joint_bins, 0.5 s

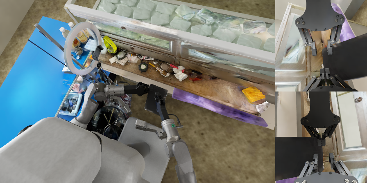R joints -29 40 -21 -133 -54 5 13, 335 -53 171, 74 61 -27, 37 -4 93, 26. L joints 14 11 8 -115 49 -40 -42, 364 -13 159, 43 -88 -21, -37 4 -93, 3. Camera 181 -165 940, 18 26 -95, 38 -91 -18

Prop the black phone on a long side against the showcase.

139 124 126 136 130 126 132 89 128 128 128 128 128 128 128 0
